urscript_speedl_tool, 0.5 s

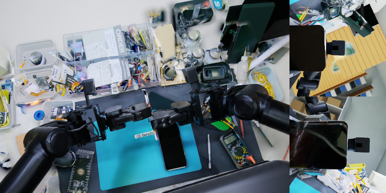R 17 723 125, -96 0 -26, -11 91 39, 75. L 10 708 159, 96 0 26, 11 -91 -40, 75. Camera 890, 0 96 27, 100 0 0

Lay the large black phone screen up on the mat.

speedl(in_tool([0.000, 0.000, 0.000, 0.00, 0.00, 0.00]), a=5) # right
rq_move(126) # right
speedl(in_tool([0.000, -0.001, 0.000, 0.00, 0.00, 0.00]), a=5) # left
rq_move(31) # left
